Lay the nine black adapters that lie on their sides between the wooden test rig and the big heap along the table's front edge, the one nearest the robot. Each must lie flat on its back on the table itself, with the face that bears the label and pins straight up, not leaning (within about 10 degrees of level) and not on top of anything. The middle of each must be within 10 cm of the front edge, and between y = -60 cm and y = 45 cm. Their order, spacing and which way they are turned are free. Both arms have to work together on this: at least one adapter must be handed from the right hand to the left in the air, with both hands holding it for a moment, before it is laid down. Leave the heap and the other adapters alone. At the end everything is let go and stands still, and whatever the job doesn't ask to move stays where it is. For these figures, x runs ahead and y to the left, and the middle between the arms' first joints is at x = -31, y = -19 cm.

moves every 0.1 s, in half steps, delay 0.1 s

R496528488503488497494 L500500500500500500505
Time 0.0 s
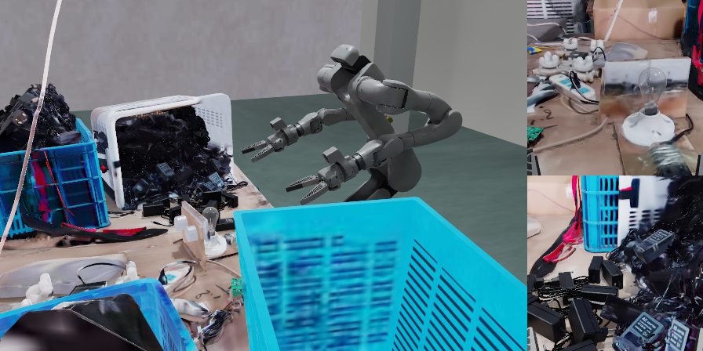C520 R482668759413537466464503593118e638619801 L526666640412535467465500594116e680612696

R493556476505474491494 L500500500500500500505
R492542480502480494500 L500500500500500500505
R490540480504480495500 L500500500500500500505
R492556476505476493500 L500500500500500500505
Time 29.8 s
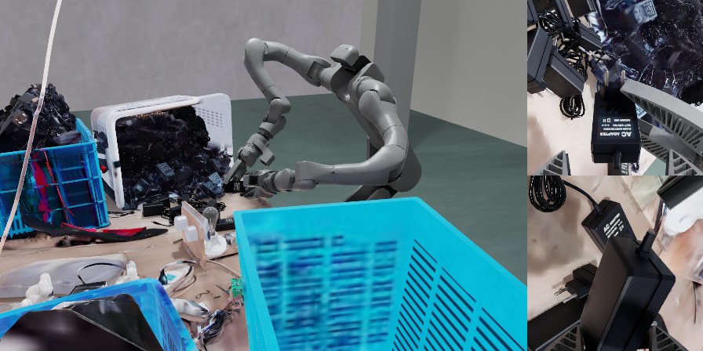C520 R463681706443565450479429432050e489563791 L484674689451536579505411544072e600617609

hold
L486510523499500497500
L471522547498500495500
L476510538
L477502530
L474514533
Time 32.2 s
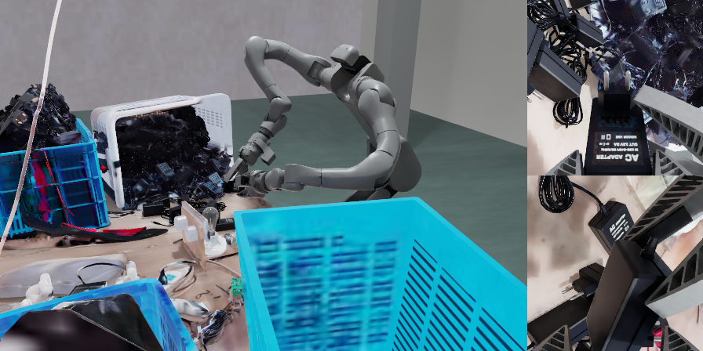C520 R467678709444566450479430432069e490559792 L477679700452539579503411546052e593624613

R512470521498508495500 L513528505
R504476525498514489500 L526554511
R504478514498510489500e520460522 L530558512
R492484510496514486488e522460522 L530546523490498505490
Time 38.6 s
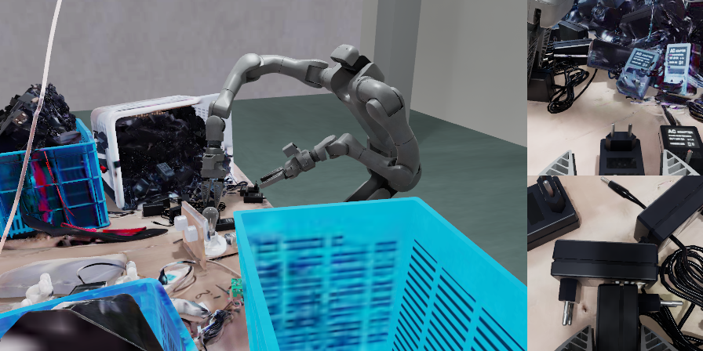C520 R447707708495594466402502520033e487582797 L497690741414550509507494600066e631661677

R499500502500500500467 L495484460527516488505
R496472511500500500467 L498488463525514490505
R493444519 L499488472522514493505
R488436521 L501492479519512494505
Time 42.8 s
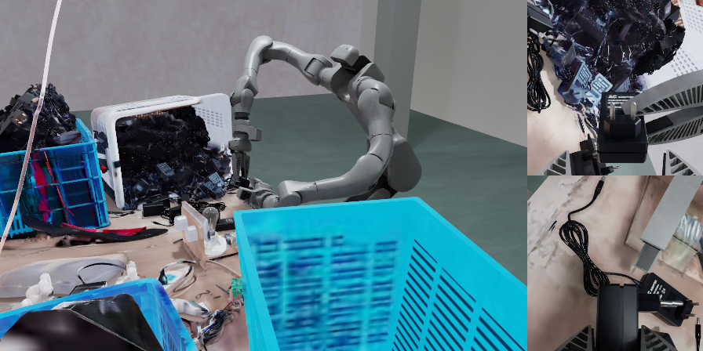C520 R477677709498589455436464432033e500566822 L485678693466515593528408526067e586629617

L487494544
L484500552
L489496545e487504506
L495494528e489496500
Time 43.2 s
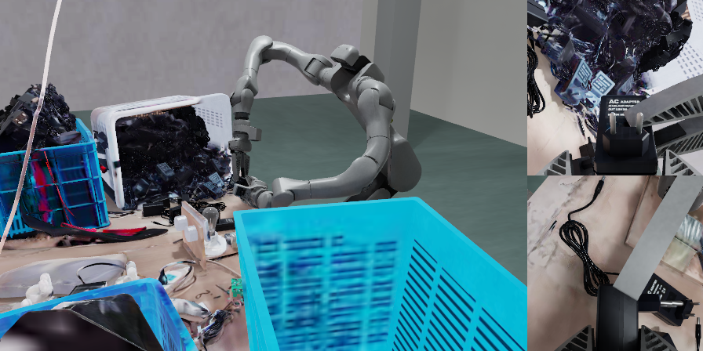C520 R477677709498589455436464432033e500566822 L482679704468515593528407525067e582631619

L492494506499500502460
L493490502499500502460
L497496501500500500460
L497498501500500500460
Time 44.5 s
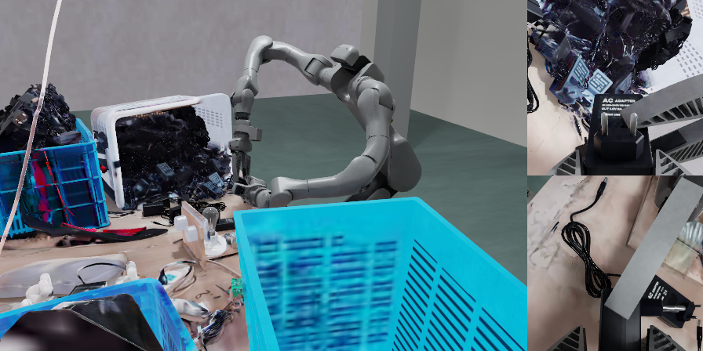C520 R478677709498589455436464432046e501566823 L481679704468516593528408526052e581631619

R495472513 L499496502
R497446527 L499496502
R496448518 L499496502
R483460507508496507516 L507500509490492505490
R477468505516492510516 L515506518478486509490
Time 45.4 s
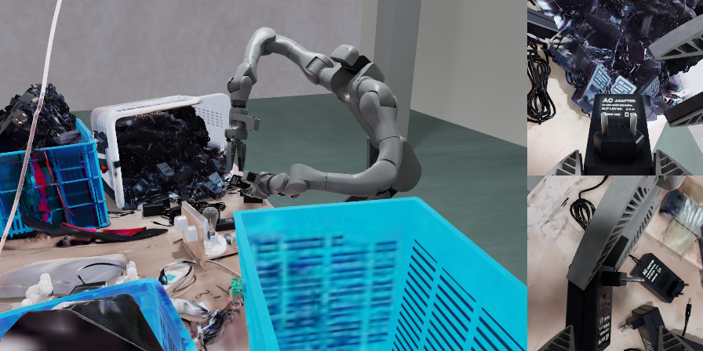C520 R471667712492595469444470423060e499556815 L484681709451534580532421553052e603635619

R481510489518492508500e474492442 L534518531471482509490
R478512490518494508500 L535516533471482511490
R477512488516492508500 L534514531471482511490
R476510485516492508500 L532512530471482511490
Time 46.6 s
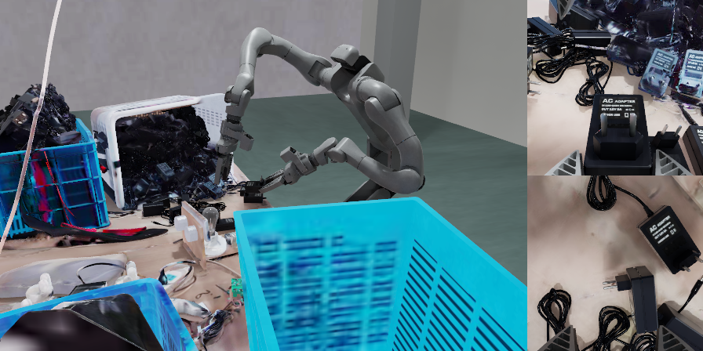C520 R457675702476597499463490408060e491555778 L500689723419554522513481597052e625652642

R485532463514490509500 L515522518475484510490e526532590
R486532461512488508500e500540439 L517548517481486506490
R493524470509490505500e499532460 L509558505490490505490
R502518482504496501500 L502556501e527498524
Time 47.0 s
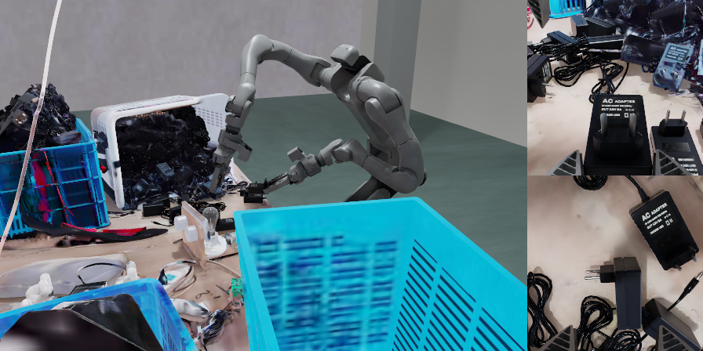C520 R452680696469595506470496405060e491560766 L502695727413550504504498600052e628658656

R503510486502498501500 L499546496e534496525
R500506487501498503500 L508542503
R501504490 L504532501
R501504492 L498518499
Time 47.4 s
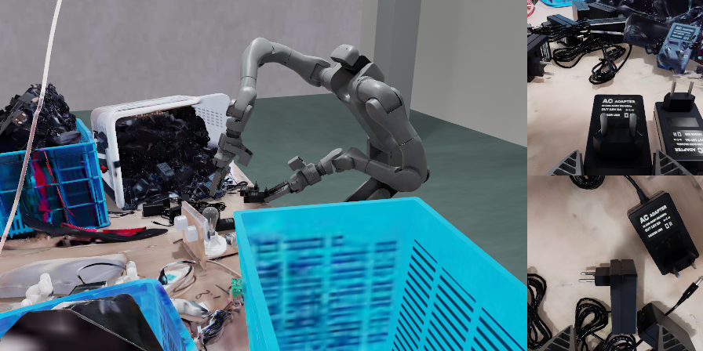C520 R452682695468595507472498404060e491562763 L503704727413549503503498600052e632658659

R499504491500498500500 L497512497e513500517
R497504490 L497512497e515500518
R501504492502498501500 L504516501
R500504494 L502512501
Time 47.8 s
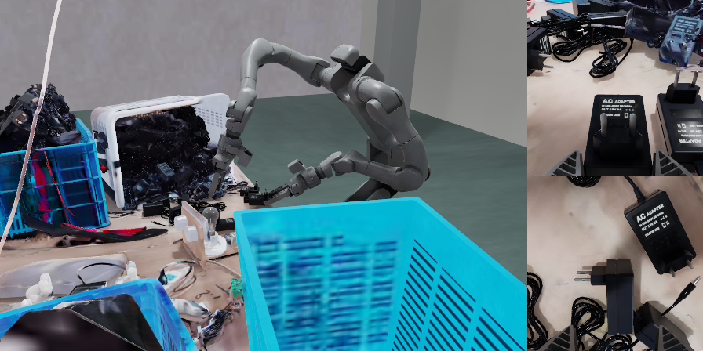C520 R451683694468594507473498404060e491563762 L503707727413549503503498600052e634657661

R500506494502498501500 L499510497
R500506494 L499510497
R502506494 L499510497
R501504496 L498506499e507500511
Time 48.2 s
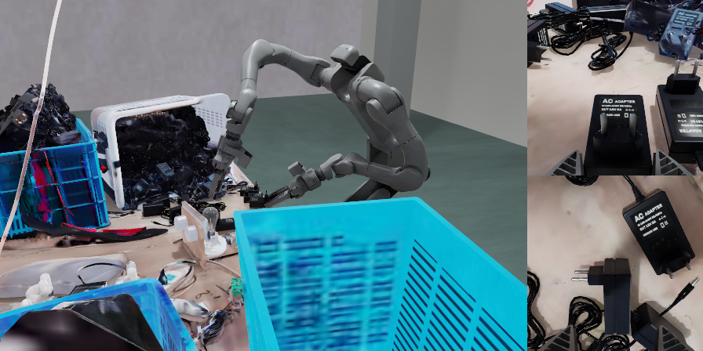C520 R451683693467594508473499404060e491564760 L503709727413549503502498600052e634657661

R501502496 Le507500511
hold
hold
hold
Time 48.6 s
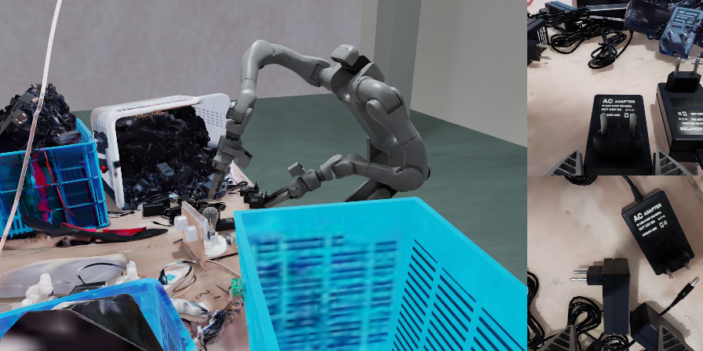C520 R451684693467594508473499404060e491564760 L503710727413549503502498600052e635657662

hold
hold
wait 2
R493530502499498502494 L499504497
R486558504501498503494 L501510498
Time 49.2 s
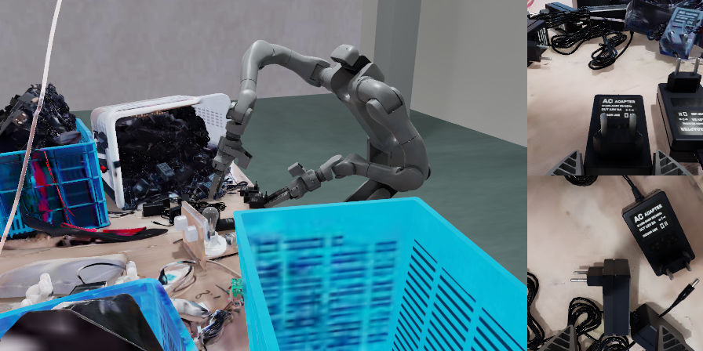C520 R451685692467594508474499403060e491565759 L503710727413549503502498600052e635657662

R489552507 L500508500
R488552504 L500504500498500499514
R481564506 L500502500498500499514
R487554506 L500502500498500499513
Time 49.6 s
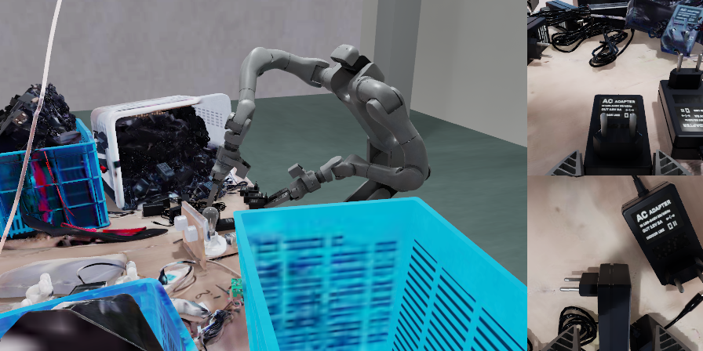C520 R448695693466594508474499403055e490572758 L502711726413549503502499600055e635657662

R494548504 L506482500500500500506
R490548505e497544503 L509464499
R494538506e496536505 L511448500
R501524504 L513444500
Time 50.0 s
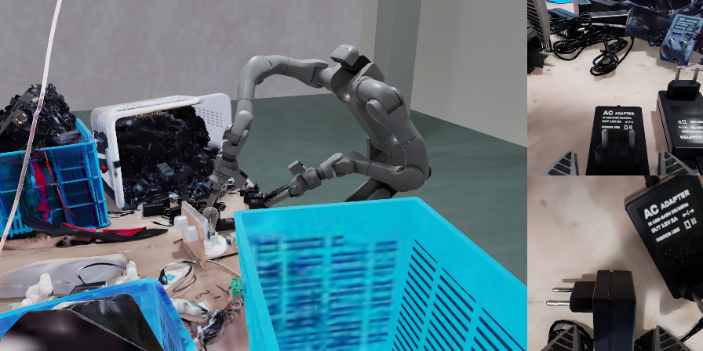C520 R446704694465593508475499403055e490579757 L503706726413549503502498600060e636657662

R498508499498502499460 L511452500e519494513
R498502499498500499460 L508464496e519494513
R499500497500500500465 L505470498
R501500498500500500467 L504468495502500501500
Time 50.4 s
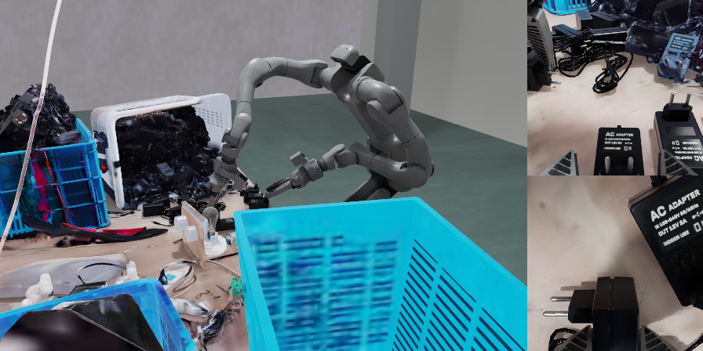C520 R445706694466594508474499403033e490581757 L505696726413549503502499600060e639656663

R512496496500500500467 L503470491503498503500
R521490495500500500467 L503476486504498506500
R523462495 L502478484504498508511
R517436495 L503478484504498506511
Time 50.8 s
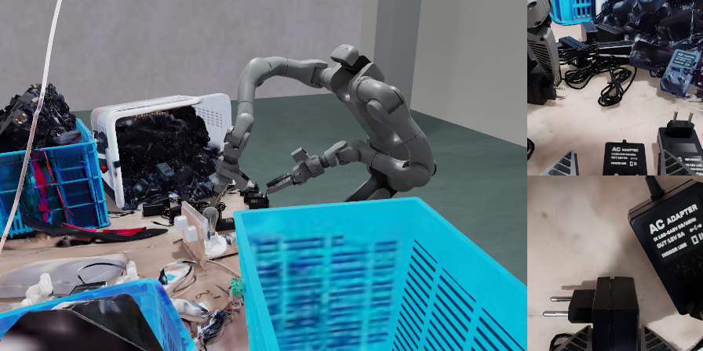C520 R449704693466594509475500403033e490579757 L505691723411545502501496600063e641654662

R506422496496506499490 L502482482506498506509
R501420498497508497490 L502486482508498507506
R496440501497508497490 L506494489505500504505
R506460496494516492490 L507494487504500506500
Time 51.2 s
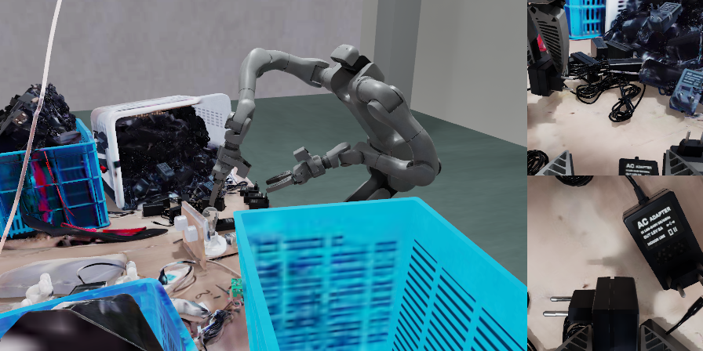C520 R450692693468594509472499404033e490572759 L504688719409541502499494600067e643652658

R517470493493526485490 L504490482508498507500
R514474490491532482490 L505494479510498508500e521480482
R515482495492534480490 L505496479508498507500e520478484
R517488495490534480490 L507498479508496507500
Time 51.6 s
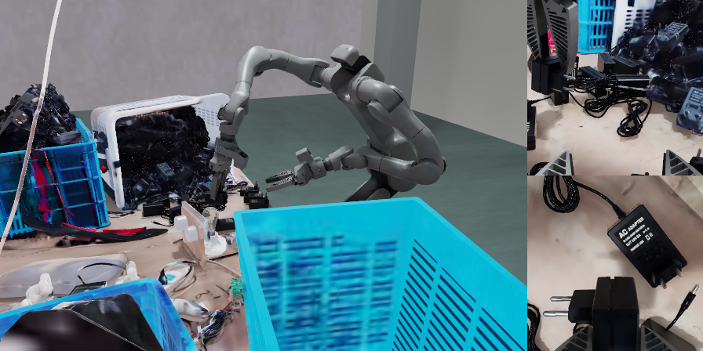C520 R454686691480598509456499410033e490571760 L504684715406534502498489599067e646648654

R517488493490534481490 L505496479510496508500
R517486493490534480490 L505496479510498508500
R519486494490534480490 L505496479507498509500
R517486493492536480490e499502504 L506496477507498509500
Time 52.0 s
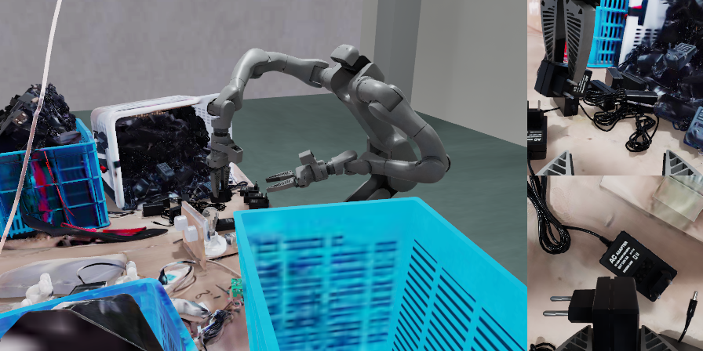C520 R458683689496600505436501423033e489574761 L504682709404527501496483599067e649645650

R519486494492536480490e499500502 L504496476508498507500
R515484495491534482490 L504496476508498507500
R515482495492534480490 L504496476508496507500
R517484493490534480490 L505496474508496507500
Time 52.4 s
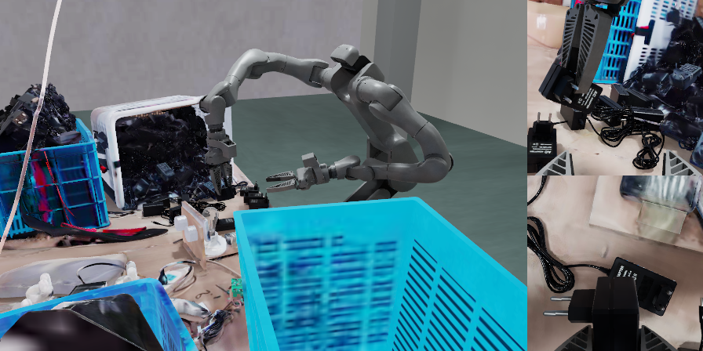C520 R464679687512599497419508443033e488576763 L504679703402520500495478597067e650642647

R518486491490534480490 L503494473510496508500
R517486493492534480490 L503494473509498510500
R517486493492534480490 L503494473507498509500
R515486493490536480490 L503496473508496507500
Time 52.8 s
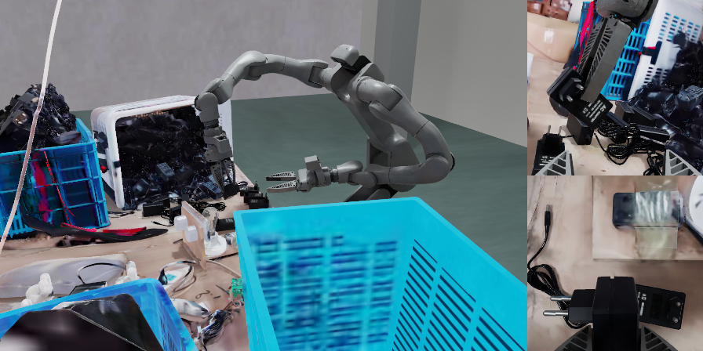C520 R468677685523596488410517459033e487578766 L504677699401513499495472596067e650641645

R515486495490536480490 L501496473508496507500e505498504
R517488495492534480490e494502530 L501494473507496509500
R519488494492534480490e496504530 L501494473510496508500
R516486497492534480490 L502494471510496508500
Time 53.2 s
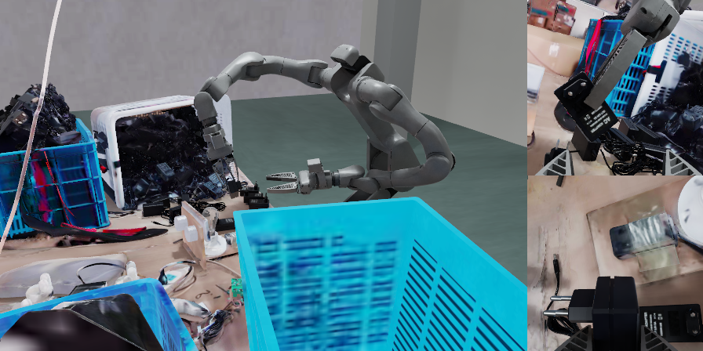C520 R472674683533591474406528481033e486580772 L504675693400506497495467594067e651640645

R517484495492534480490 L502494471509496510500
R518488498493532478490 L500494470507496509500
R520488498493532478490 L498492470507496509500
R518488498492534480490 L498490470509496510500
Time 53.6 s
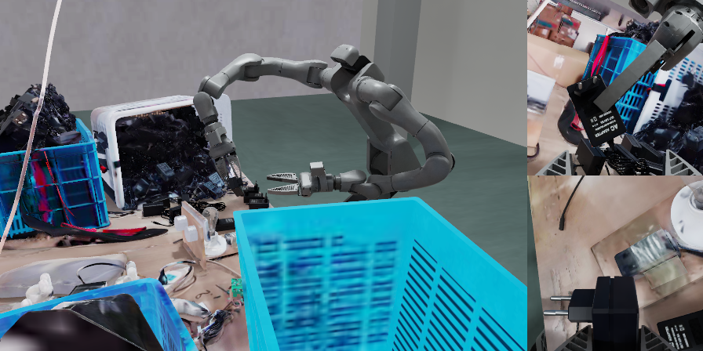C520 R477669680538583458410542503033e486583781 L505672687400499495496461592067e650640645

R520488498493534478490 L499492468509496510500
R519490500493534478490 L497492471507496509500
R520490498493532478490 L497492473506496506500
R519490500492532480490 L498494476506496506500
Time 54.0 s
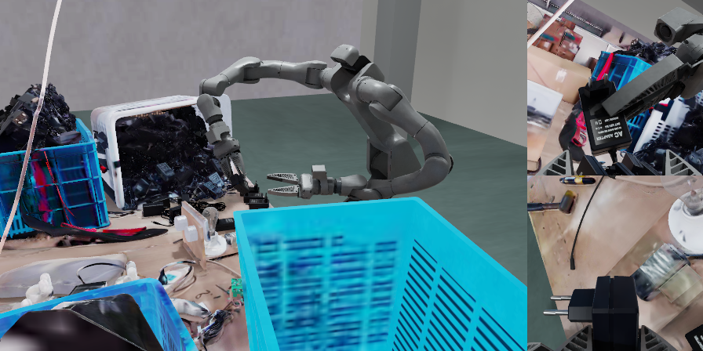C520 R480666678538575445418554518033e486587789 L505670683400493493497457590067e649641645

R517492500493528483490e512534555 L498496480504496506500
R510494501496520488490e510526537 L497498484
R512498502498516489490 L498500489504498501500
R511494498495514490490 L499500491
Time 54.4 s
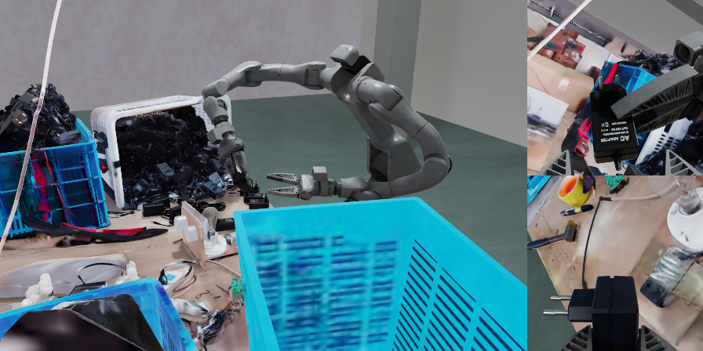C520 R483664677535568436430564530033e488593800 L504669680401489491497455589067e648642645

R510492497495514490490 L498502493
R510492497497516490490 L498502493504500501500
R504494499498510495490 L498502493
R506496500498508495490 L498502493
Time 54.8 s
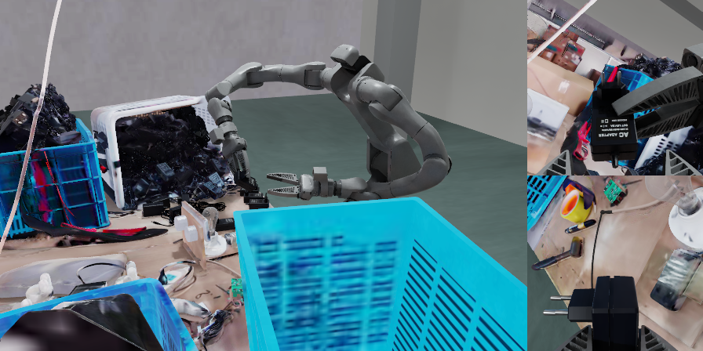C520 R485663676532564431436569534033e490595805 L504668679401488490497454589067e648642645

R509496499496512492490 L498502493504498501500
R506498500498508495490 L498500493e504502508
R503502503 L499502496
R503502503 L499506496
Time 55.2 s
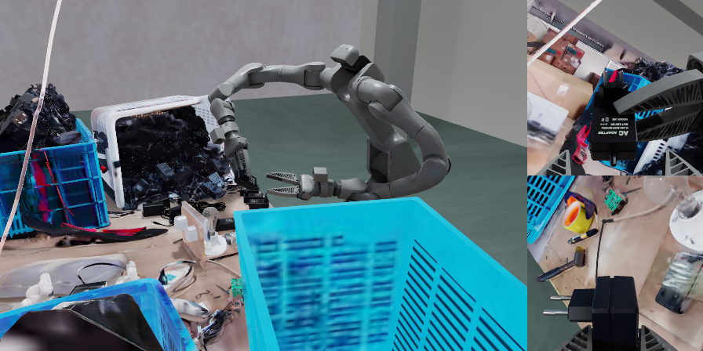C520 R485662675530562428440571536033e491595808 L504667678401487490497453588067e648643645

R503502503 L499506497
R504502501 L499506497
R506502502 L499506497
R506502502 L499506497
R504502501 L499506497
R504502501 L499504497
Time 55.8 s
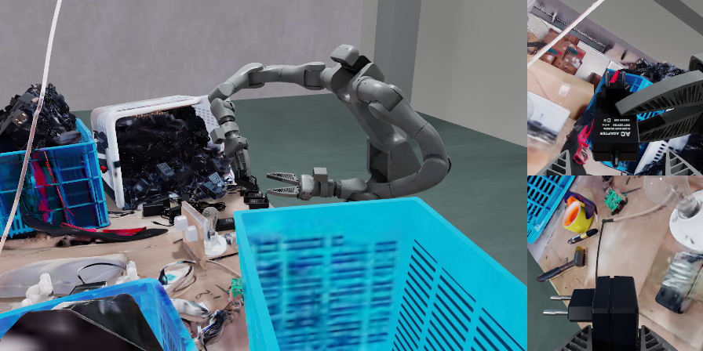C520 R485662675530562428440571536033e491595808 L504668678401487490497452588067e648643646

R504502501 L500504500
R503502503
R503502503
R504502501
R504502501 L469498498499500502500
R504502501 L440494496498500506500
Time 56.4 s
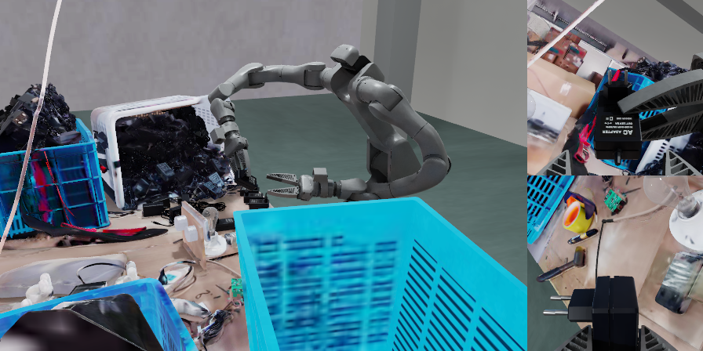C520 R485662675530562428440571536033e491596808 L502668678401488490497452588067e647644646

R504502501 L449492495
R504502501 L451490494
L444492495
L455492495
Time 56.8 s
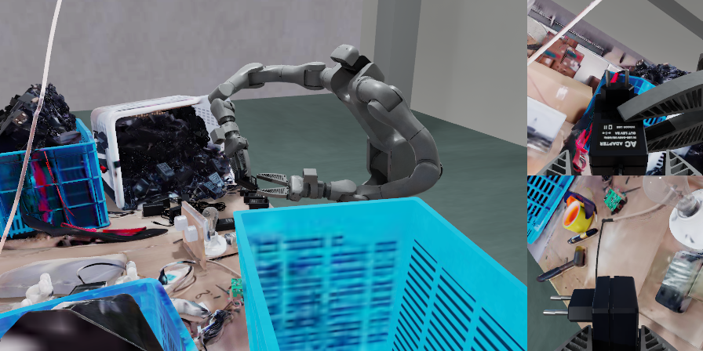C520 R486662675530562428440571536033e491596808 L491667677402485490498453588067e641648647

L472492496
L488498498500500500460
L496500499500500500460
L500500500500500500460e504502508
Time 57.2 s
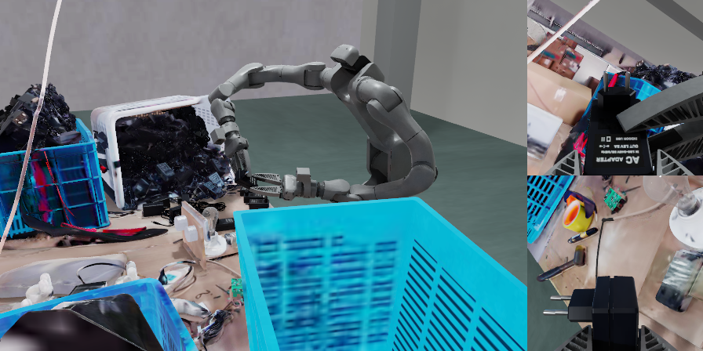C520 R486662675530562428440571536033e491596808 L488666676402485490498453588054e639649647

L500500500500500500460e504502508
L499500502500500500460
R502500501500500500516
R502500501500500500516
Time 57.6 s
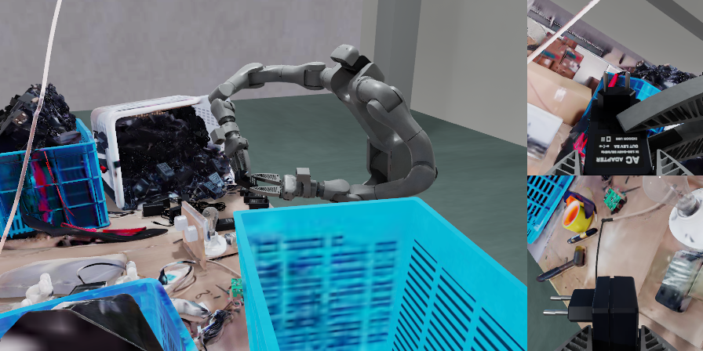C520 R486662675530562428440571536033e491596808 L488666676402485490498453588054e639650647

R500500500501500498515
hold
hold
hold
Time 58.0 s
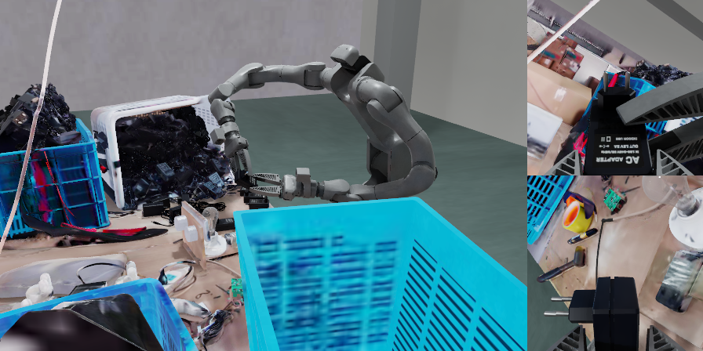C520 R486662675530562428441572537046e491595808 L488666676402485490498453588054e639650647

hold
R490482522
R478464545501500503500
R473466539
R460482530507502511510 L510512519493502491490
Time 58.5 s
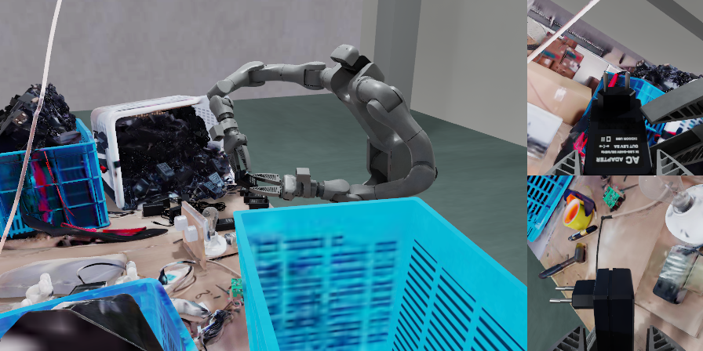C520 R484659680531563428441572537046e492593810 L488666676402485490498453588054e640649647

R445494530514504515510 L522526535486506480490
R434512519519506519506 L531532545482508473490
R439524506519506519500 L535534551481508470490
R442530501519506519500 L537534553481508470490
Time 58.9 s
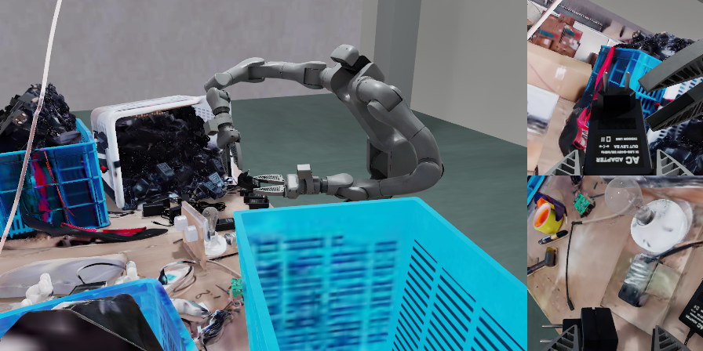C520 R474660685522572434436561546054e491589809 L492672683400499494495463593054e643645645

R442530501521506520500 L535534552481508470490
R441528498521506520500e487498459 L535534552481510470490
R440528496519506519500e487502459 L534532554481510470490
R448534499519506517500 L535532552481508470490e511502512
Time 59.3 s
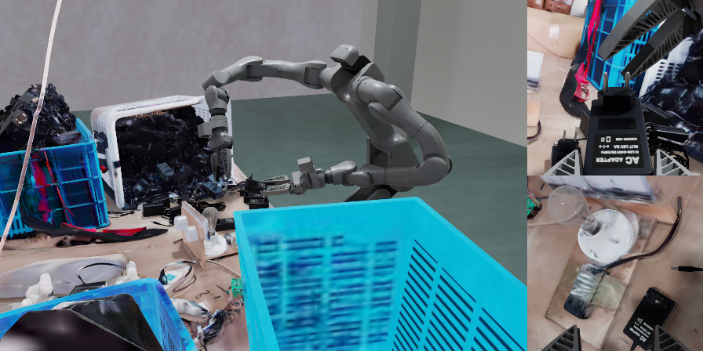C520 R460668686507584447430542558054e488587801 L500681695403523499495480598054e647641643

R447534500519506519500 L533530552481508470490e507512524
R442530497518506521500 L532532549483508471490
R442528497519506519500 L528528546482506473490
R444526497519506517500 L518540532486504480490
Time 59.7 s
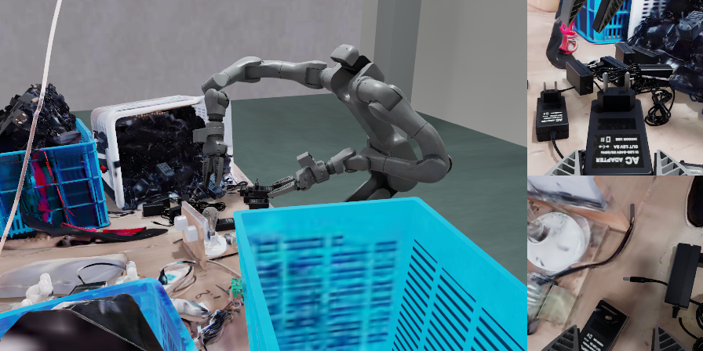C520 R451675687495591458429526565054e487587793 L507688705409542501497492600053e647643646

R446526496517504519500 L509550522489504488490
R466514494511502512500 L504538508494502494490
R475510498507502509500 L500536500
R476510502507504509500e500512481 L499540497
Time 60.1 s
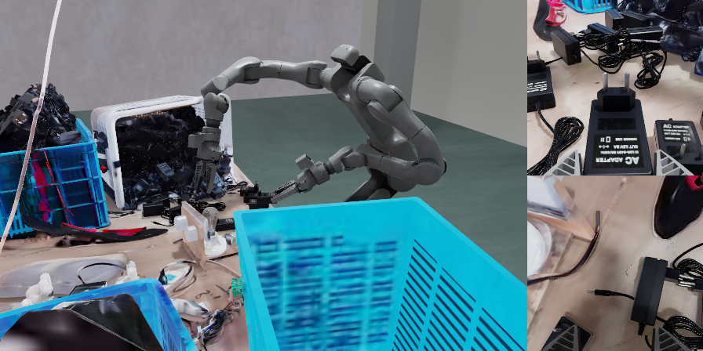C520 R443679687485593467429513569054e486587785 L509697709413549500499499600053e645647650

R479510499506502506500e500514481 L498540499e503504510
R484510497505502504500 L498530499e503504510
R485506499504502506500 L499524502
R490502499 L499516502
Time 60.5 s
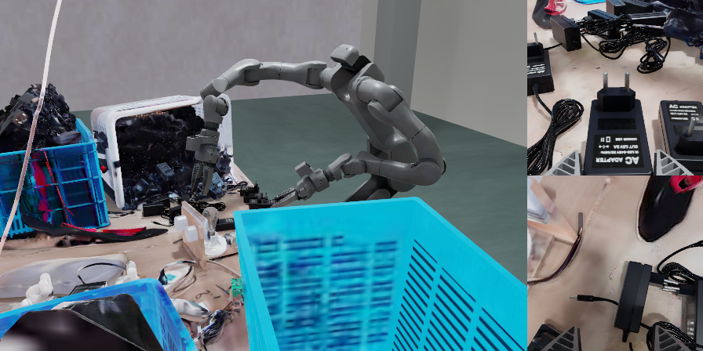C520 R439682687481594472430507571054e486588782 L509705709413549500499499600053e645648651

R492504497501500503500 L497512501
R490504499503500503500 L497510501
R489504500 L497510501
R489506502503500503500 L497508501
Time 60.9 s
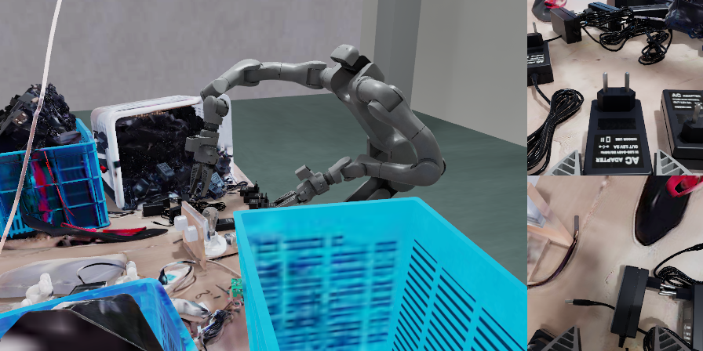C520 R438682686480594473430505571054e486588780 L509708708413550500499499600053e645648651

R488506504503500503500 L497508501
R490506503503502503500 L497508501
R492504504 L497504501
R496504501
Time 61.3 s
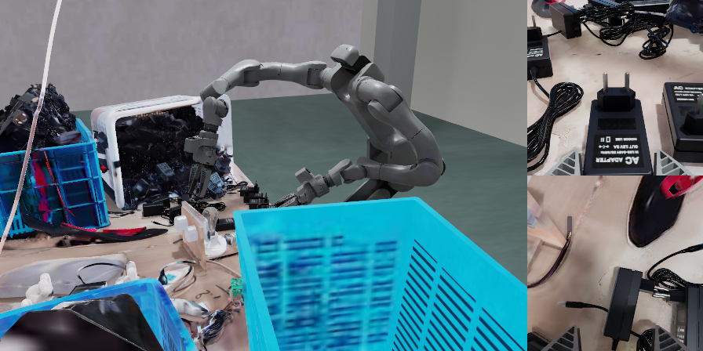C520 R436683687478594475430503571054e486589779 L509710708413550499499499600053e645648651

L497498503
L497498503
hold
hold
